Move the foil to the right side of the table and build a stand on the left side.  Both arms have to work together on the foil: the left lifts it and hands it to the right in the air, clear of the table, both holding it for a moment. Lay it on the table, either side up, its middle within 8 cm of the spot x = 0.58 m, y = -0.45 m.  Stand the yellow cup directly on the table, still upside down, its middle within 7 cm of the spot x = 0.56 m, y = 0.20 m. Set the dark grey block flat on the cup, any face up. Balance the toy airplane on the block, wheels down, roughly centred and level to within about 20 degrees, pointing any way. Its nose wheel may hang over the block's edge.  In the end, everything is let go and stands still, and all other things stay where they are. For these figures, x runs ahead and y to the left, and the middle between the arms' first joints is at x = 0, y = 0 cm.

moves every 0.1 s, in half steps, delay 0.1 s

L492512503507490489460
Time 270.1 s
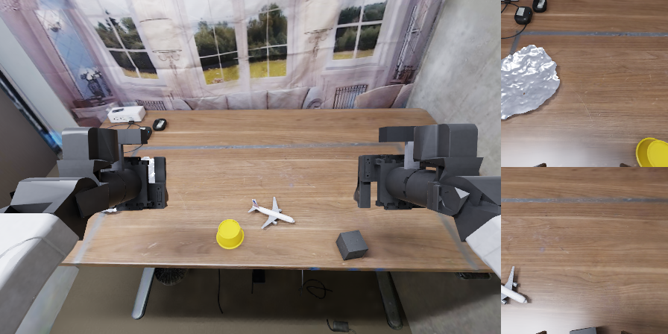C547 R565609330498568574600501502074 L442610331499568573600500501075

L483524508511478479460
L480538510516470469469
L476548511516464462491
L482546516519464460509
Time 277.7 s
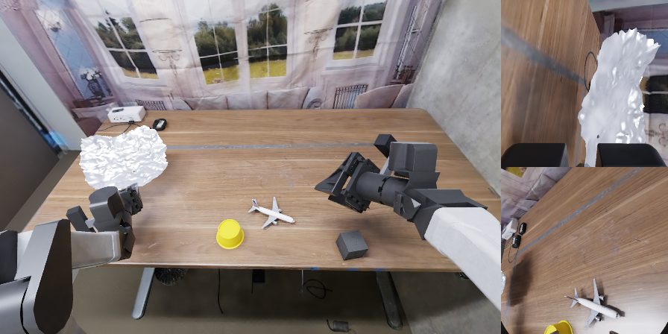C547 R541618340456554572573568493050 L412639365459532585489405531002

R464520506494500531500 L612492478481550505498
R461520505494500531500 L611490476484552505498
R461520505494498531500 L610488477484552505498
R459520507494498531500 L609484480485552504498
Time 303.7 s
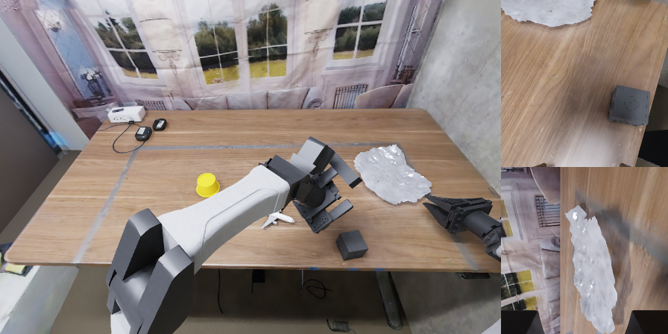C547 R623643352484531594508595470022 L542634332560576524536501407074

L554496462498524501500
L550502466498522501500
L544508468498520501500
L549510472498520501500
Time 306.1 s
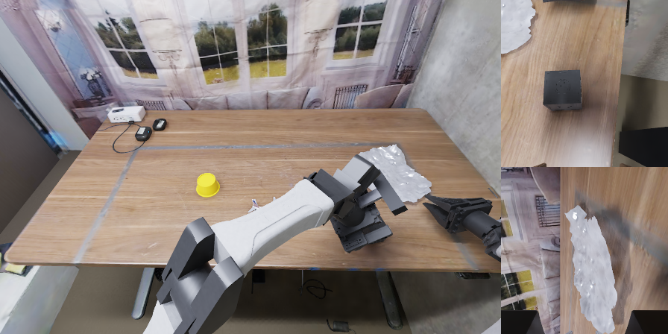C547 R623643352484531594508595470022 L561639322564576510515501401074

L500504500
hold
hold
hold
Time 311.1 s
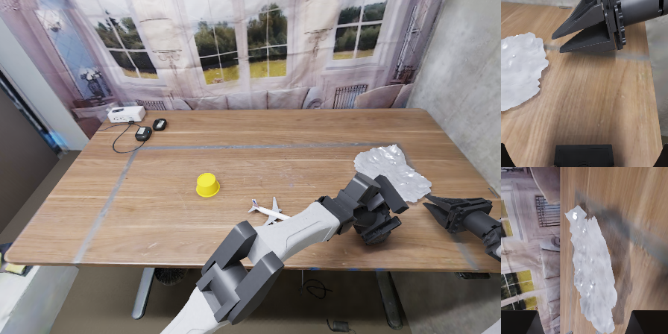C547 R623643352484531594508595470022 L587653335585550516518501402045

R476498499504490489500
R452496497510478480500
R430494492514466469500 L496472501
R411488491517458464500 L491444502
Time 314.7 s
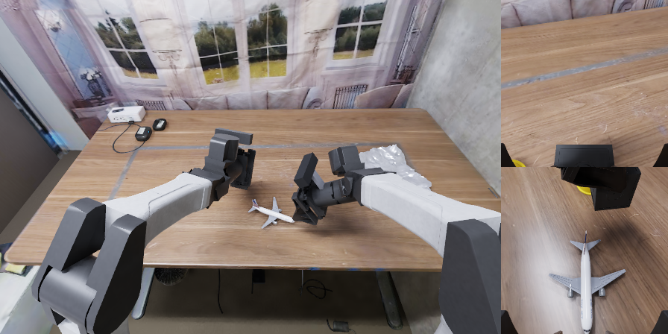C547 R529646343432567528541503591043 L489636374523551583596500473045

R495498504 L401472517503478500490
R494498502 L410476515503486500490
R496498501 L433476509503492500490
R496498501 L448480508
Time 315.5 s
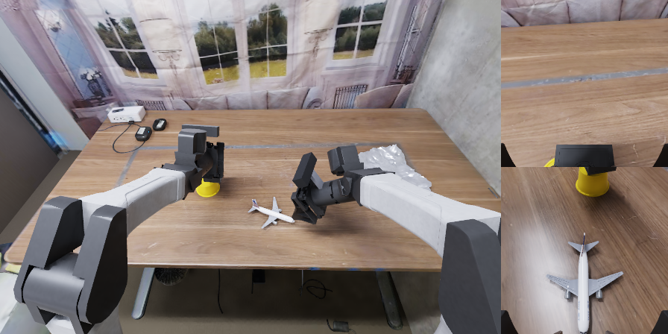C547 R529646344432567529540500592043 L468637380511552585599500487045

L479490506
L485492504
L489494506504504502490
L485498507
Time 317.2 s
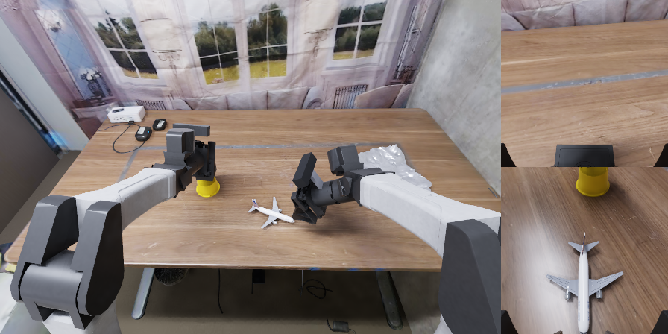C547 R529646344432567529540500592043 L462637382512550586599501486045

hold
hold
hold
L500494500
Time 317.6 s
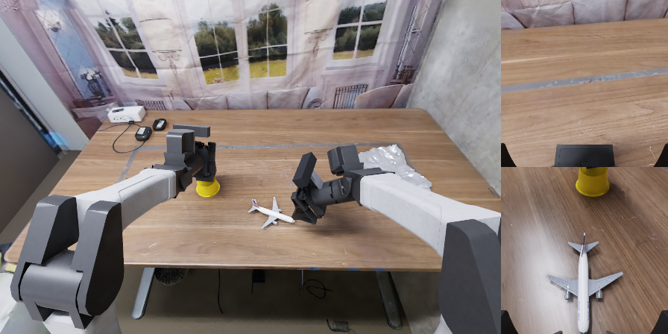C547 R529646344432567529540500592043 L462638382512551585599501485045

L500492500
L500492500
R488520504 L499502498
R478538507 L497510500
R476542509 L497510500
R477548506 L497514500
R484546502 L497514502
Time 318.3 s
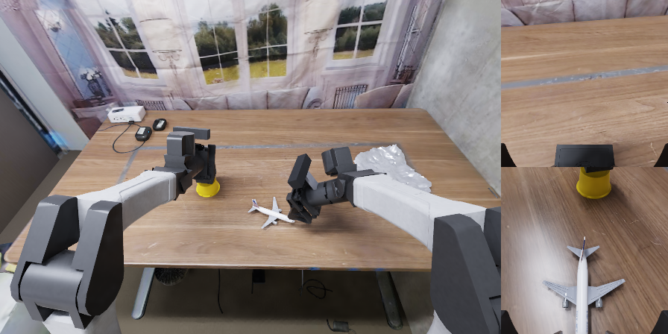C547 R525649346431567529538499592043 L461639381512551585599501486045

R487544500 L497516502
R489542499 L497516502
R490538497 L500516503
R490536497 L501518504
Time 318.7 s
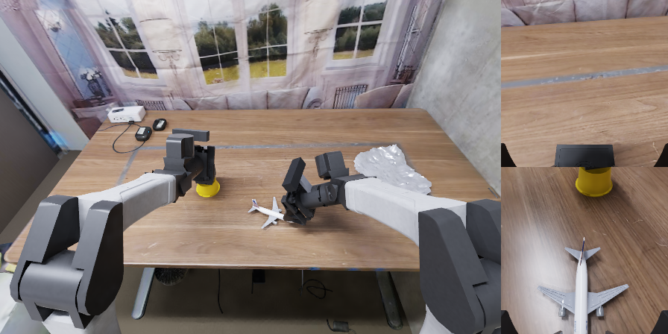C547 R523653347431566530538499592043 L461640381512550586599501486045

R493534495 L501520502
R494534492 L501518502
R494536492 L501520502
R495534491 L501520502
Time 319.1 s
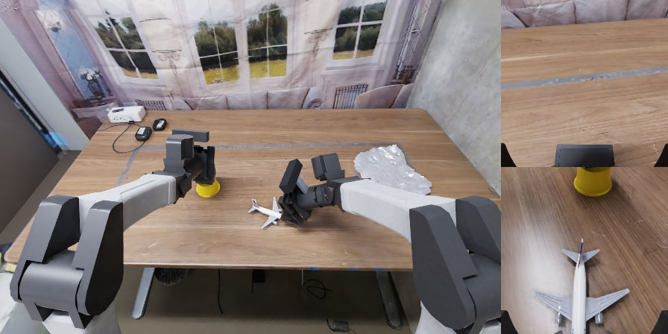C547 R521655348431566530539498592043 L461640381512549586599501486045

R497530490 L501518502
R500524487494502499500 L501520502
R503520488 L501520502
R502522486494502499500 L500520500
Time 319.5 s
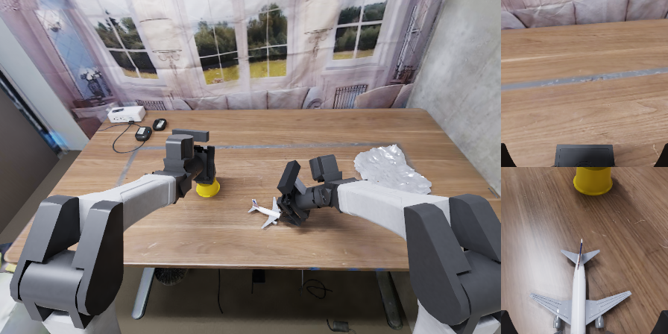C547 R521656349431566530539498592043 L461640382512549587599501486045

R503522485493502498500 L502518499
R503518488493502498500 L502512499
R501510494 L500504500
R499506496
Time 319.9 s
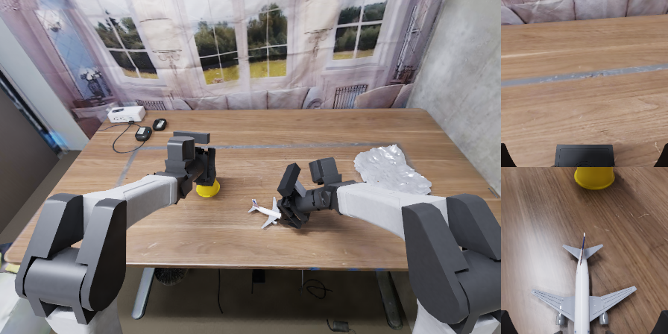C547 R521658347432567529539500592043 L461643382512550586599501486045

R500502497
R500502497
hold
hold
R500502497500500500460 L500500500500500500528
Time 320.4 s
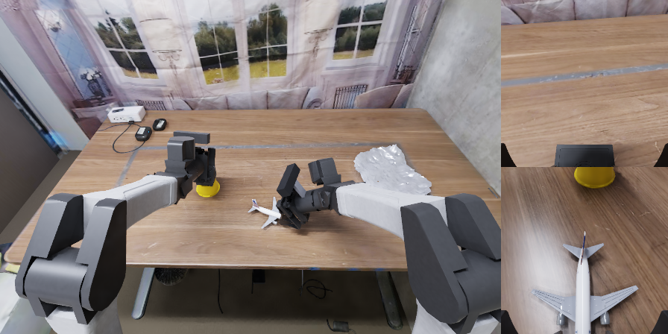C547 R521658347432567529539500592043 L461643382512550586599501486045

R500502497500500500460 L500500500500500500528
R502500499500500500472 L500500500500500500527
R500498500502500499487 L500500500500500500507
R501500502502500499487
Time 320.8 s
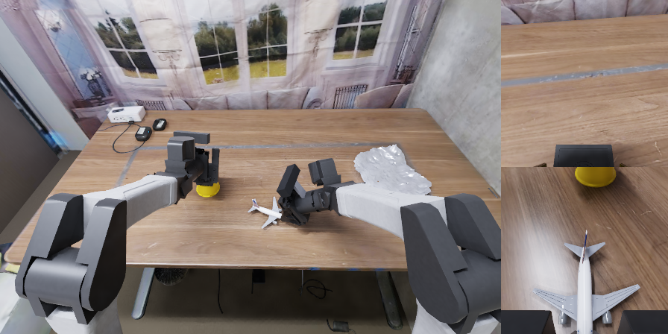C547 R521659347432567529539500592014 L461643382512550586599501486073

R501498502502500499487
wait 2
L499474493
L497448487
R498470501 L498424481
R494442502 L495394478
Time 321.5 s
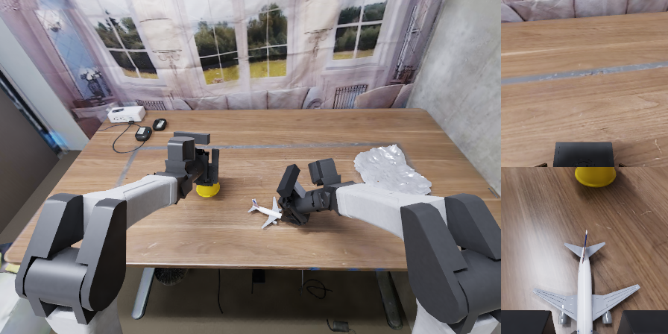C547 R521659347432567529539500592014 L461643380512553584599501486073

R480420510502506503490 L489376473504504499500
R464398518505510506490 L482376464507508499500
R442392533511518511490 L465412446501514502500
R428394541514524514490 L454450432494520502500
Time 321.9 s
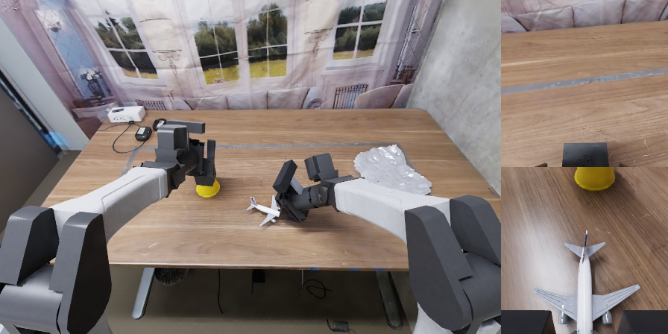C547 R518654347434569530542501591014 L459630377514550585599501483073

R423404545512528516490 L451482419488524504500
R422408553514532517490 L455502411484528505500
R424404562518534519490 L461504408484530505500
R422404566518536519490 L465496410487532506500
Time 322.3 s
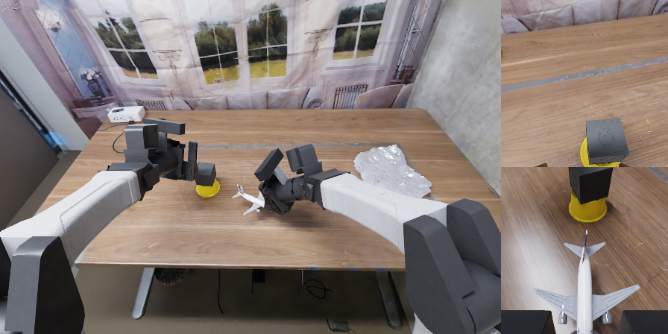C547 R506644350437566540553500585014 L448627367521555581597501474073

R421410565518536519490 L465488413488532504500
R420418563515534519490 L465486413489532506500
R423428561514534517490 L466490412488534504500
R426432558512534519490 L467494409488534504500
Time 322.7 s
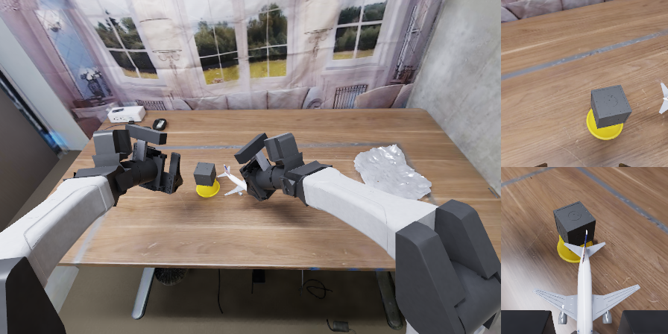C547 R495636356440561552564498577014 L441626358528559576593502464073

R425436557511534517490 L467498406487534503500
R422438556512532519490 L469498405487534503500
R418450557511524517490 L489494427491526502500
R426466551508518514490 L506488452496520501500
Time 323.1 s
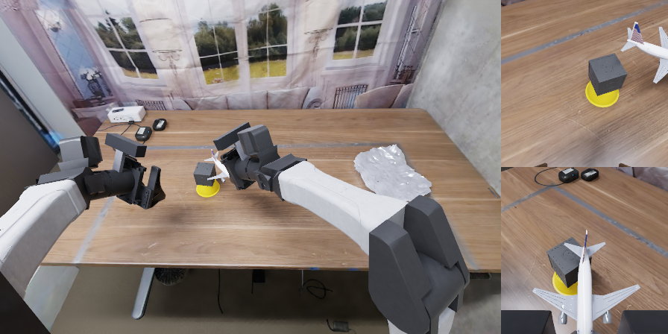C547 R481629363446555563575498566014 L431628346537565567588500452073

R445478540505512509490 L516480472500514500500
R458488531501508507490 L518476481502510499500
R464490526499506506490 L513474487504506499500
R463488524502504506490 L510474490
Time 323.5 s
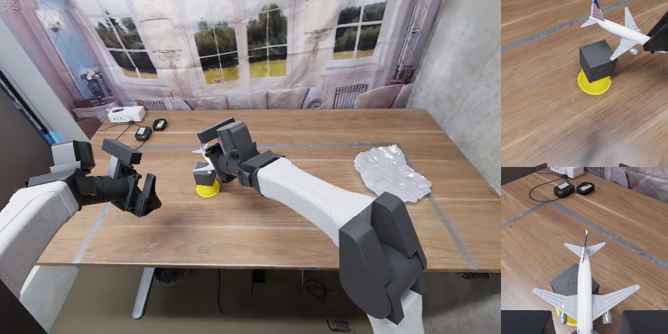C547 R473629368448553567578498563014 L432629344540566564585499448073

R464488518 L508476494
R469490512 L505484496
R477486510 L504494499
R481486512
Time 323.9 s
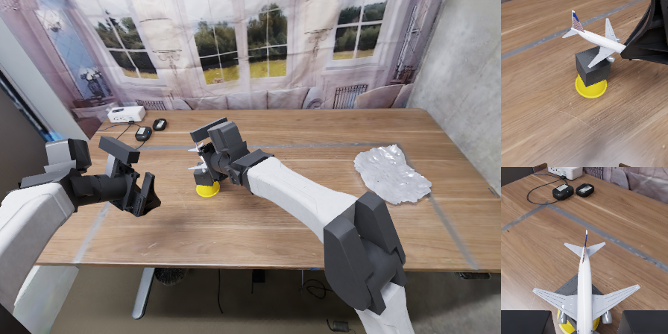C547 R469631370449553567579498562014 L433626342541564565584500446073

R481486512501500507490
R478486515501498507490
R476490511499498506490
R475488510
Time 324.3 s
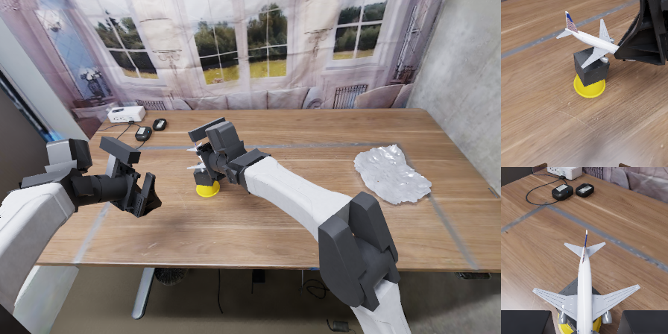C547 R468631371449553568579498561014 L433626342541564565584500446073

R481488505
R485486504502498506490
R491484505502498506490
R491482505502498506490
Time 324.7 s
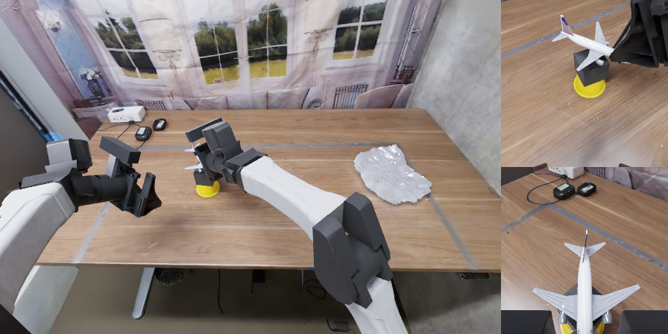C547 R466632372449553567579499561014 L433625342541564565584500446073

R491482505502498506490
R491482505502498506490
R491482505502498506490
R492484506
R494490505
R497496502
hold
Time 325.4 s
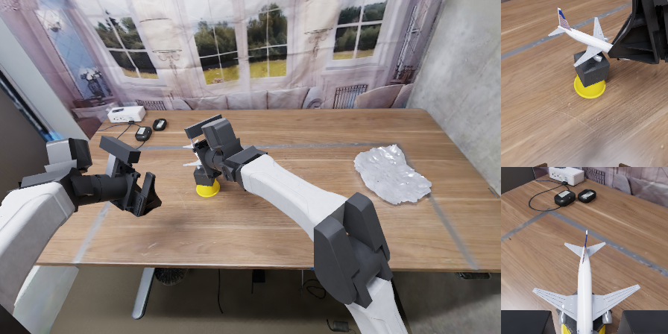C547 R465629372448551568579500561014 L433625343541564565584500446073

R500506500
R501504502
hold
hold
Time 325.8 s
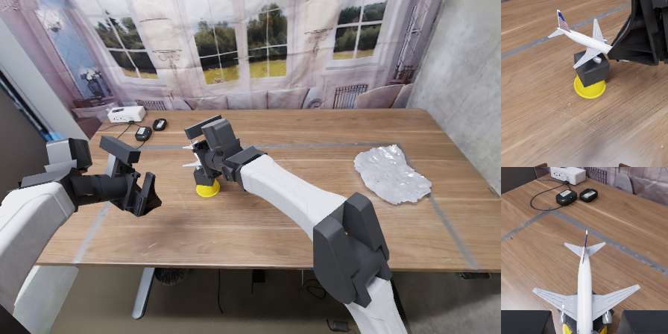C547 R465630372447552567578500562014 L433625343541564565584500446073

hold
R502512503
R502522503
R502534503
R501544502
R503544500
R501538502
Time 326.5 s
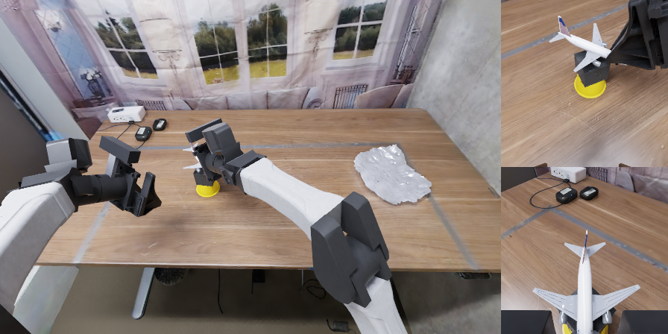C547 R465633372447552567578500562014 L433625343541564565584500446073

R501524502
R500512503
R501506502
R503508500
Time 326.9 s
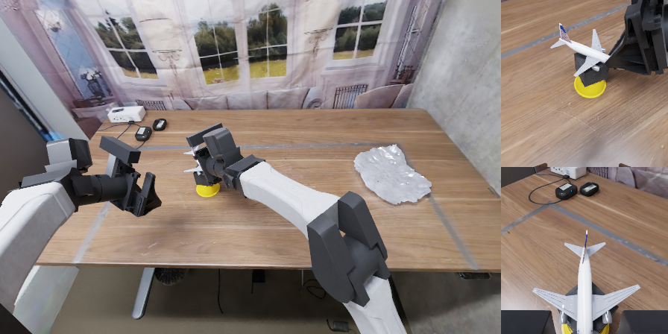C547 R464636372447551567578500562014 L433626343541564565584500446073

R503510500
R503510500
R504510499
R503508500
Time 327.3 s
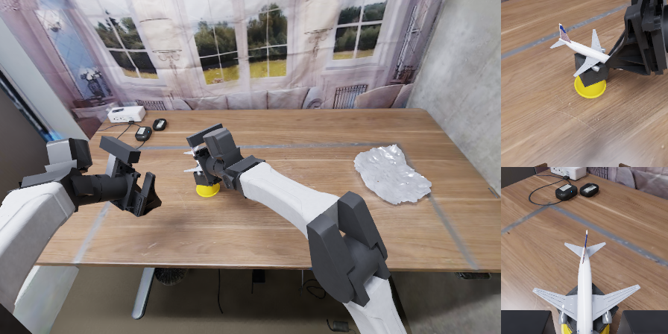C547 R464636372446551567578500562014 L433625343541564565584500446073

R503506500499500498525
R504506499499500498525
R504504499499500498524
R504504499
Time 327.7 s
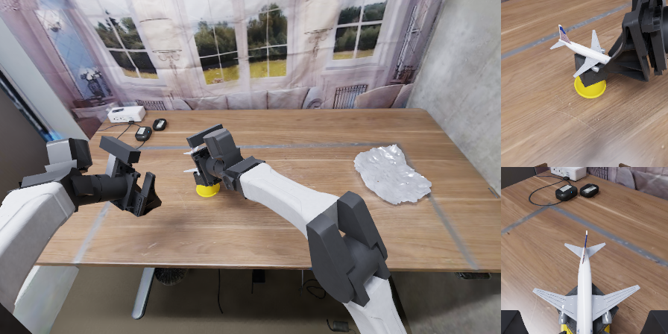C547 R464636373446550568578500562037 L433625343541564565584500446073

R503504498
R503504498
R503504498
R507480492
R510454490
R513430484
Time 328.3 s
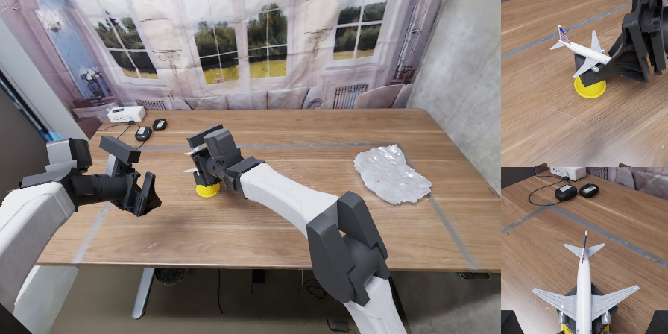C547 R464637372447551567578500562038 L433625343541564565584500446073

R514402482
R517376476
R522362470507500505500
R527360463507500505500
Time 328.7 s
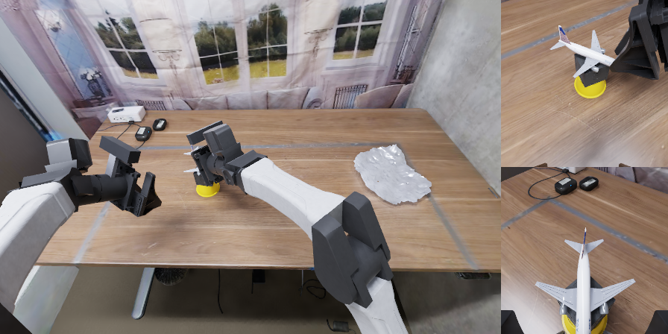C547 R467631370448555566578500562038 L433625343541564565584500446073

R530368461507500505500
R522400470505500503500
R517432479
R510458487
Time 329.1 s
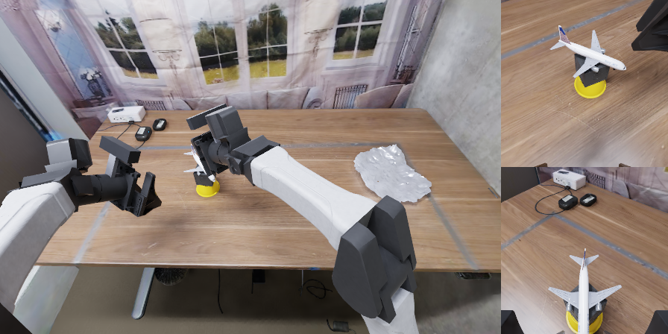C547 R470618366447552567578500562038 L433625343541564565584500446073

R509470488
R507468489
R507466492
R503464495
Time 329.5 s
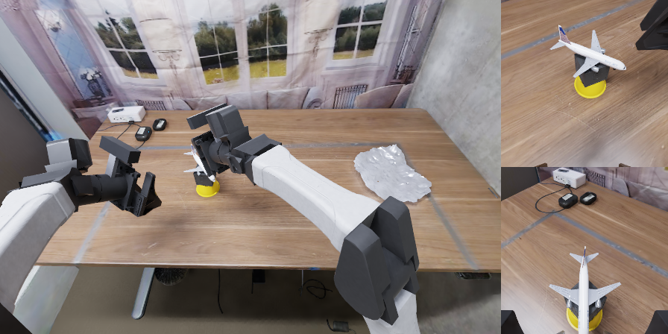C547 R470619365448554566578500562038 L433625343541564565584500446073

R502464496
R500468500505500503500
R498478501
R498492501
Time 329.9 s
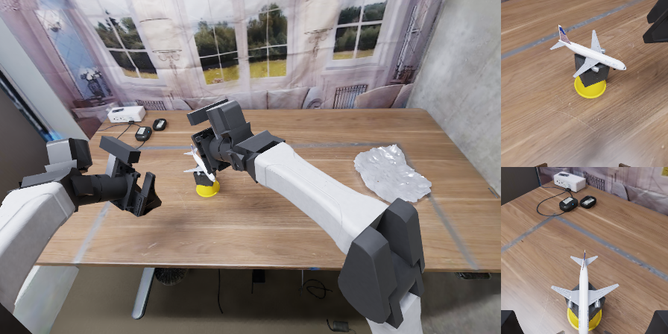C547 R471614365447552567578500562038 L433625343541564565584500446073

R498506501
R500510500
R500510500
R500510500
R500510500
R500510500
R500510500
R500510500
R500508500
R500510500
R500510500
R500508500
R500508500
R500508500
R500508500
R500508500
R500508500
R500508500
R500506500
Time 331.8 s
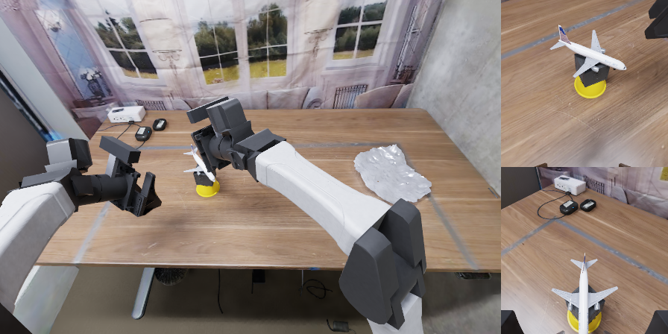C547 R471613365447551567578500562038 L433625343541564565584500446073

done
